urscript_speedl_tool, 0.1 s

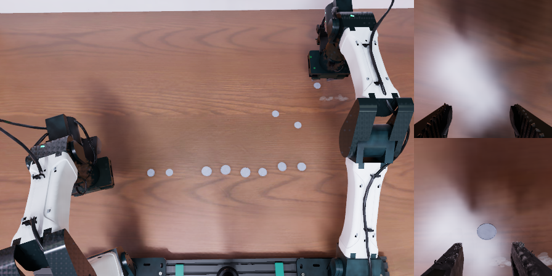R 283 863 481, 0 100 7, 100 0 -2, 38. L -290 826 180, 1 100 2, 97 -2 23, 38. Camera 906, -4 94 33, 100 4 0

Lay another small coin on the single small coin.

speedl(in_tool([-0.029, 0.000, 0.064, 0.00, -0.12, 0.01]), a=5) # right
rq_move(153) # right
speedl(in_tool([0.005, -0.102, 0.031, -0.02, -0.08, -0.60]), a=5) # left
rq_move(150) # left
